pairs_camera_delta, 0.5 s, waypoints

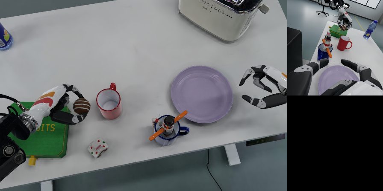R 251 -14 785, -95 25 16, -24 -97 10, 24, tips -8 108 204, -9 156 208, -16 119 145, -37 124 145, -55 128 144. L -175 31 860, 78 25 58, -10 -86 51, 46, tips -16 111 185, -12 184 187, 1 134 131, 21 141 129, 39 150 128. Camera 948, 0 -37 -93

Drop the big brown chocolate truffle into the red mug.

R: position x=+0 y=+0 z=+0 rotation rx=+0.0 ry=-0.1 rz=+0.0 grip=+5 thumb thumb_x=+0 thumb_y=+1 thumb_z=+0 index index_x=+0 index_y=+0 index_z=+0 middle middle_x=+0 middle_y=+0 middle_z=+0 | L: position x=+44 y=-25 z=+3 rotation rx=+0.5 ry=+4.8 rz=-1.8 grip=-46 thumb thumb_x=+0 thumb_y=+0 thumb_z=+0
